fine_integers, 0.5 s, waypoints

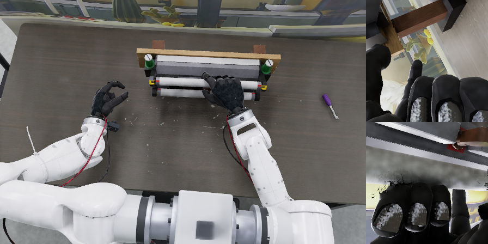R 454 -7 273, 41 72 -56, -75 -8 -65, 36, tips -4 -132 205, 1 -174 197, 2 -128 109, 15 -127 98, 24 -125 89. L 444 276 182, 53 -84 9, 79 45 -42, 34, tips -18 137 193, -9 175 188, -18 123 105, -6 123 92, 0 126 80. Camera -41 48 1253, 34 1 -94, 7 -100 1
45376,-703,27338,-18015,12075,772,3644,-391,-13180,20514,90,-17432,19720,230,-12832,10936,1513,-12720,9794,2434,-12514,8939,44397,27604,18217,4502,15317,-11525,3362,-1763,13694,19315,-908,17479,18821,-1816,12271,10486,-616,12301,9241,-30,12601,8011

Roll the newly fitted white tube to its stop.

45502,-863,27815,-17945,12271,884,3514,-374,-13191,20511,97,-17421,19715,230,-12832,10936,1508,-12721,9788,2432,-12514,8937,44380,27597,18190,4486,15332,-11515,3644,-1747,13679,19322,-885,17442,18804,-1818,12271,10484,-603,12297,9256,-31,12601,8010
